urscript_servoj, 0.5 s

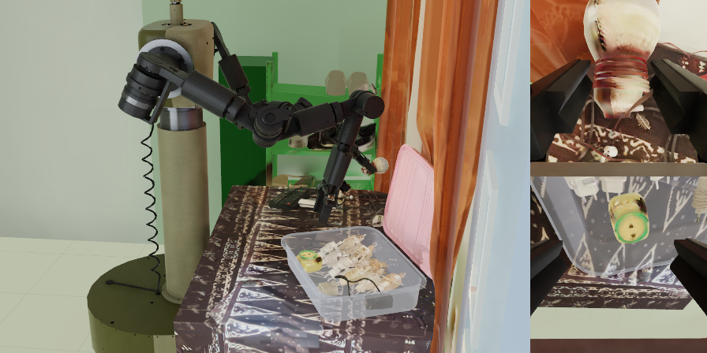R joints -27 82 55 -49 34 122 10, 503 -310 155, -29 -13 -95, 17 -98 8, 75. L joints -116 -99 150 -79 25 88 -76, 676 217 123, 68 21 -71, 30 -95 1, 45. Torso joints 48. Base. Camera 492 -1930 864, -8 94 -34, 100 9 0
servoj([-0.4669, 1.4260, 0.9650, -0.8546, 0.5852, 2.1295, 0.1721]) # right
rq_move(7) # right
servoj([-2.0294, -1.7195, 2.6112, -1.3792, 0.4420, 1.5444, -1.3272]) # left
rq_move(107) # left
set_torso([0.048])
set_base([0.000, 0.000, 0.0000])

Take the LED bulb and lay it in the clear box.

servoj([-0.4443, 1.5333, 1.0905, -1.0055, 0.5107, 2.1615, 0.7856]) # right
rq_move(0) # right
servoj([-1.8914, -1.7121, 2.7358, -1.6145, 0.4488, 1.4222, -1.0203]) # left
rq_move(143) # left
set_base([0.000, 0.000, -0.0008])
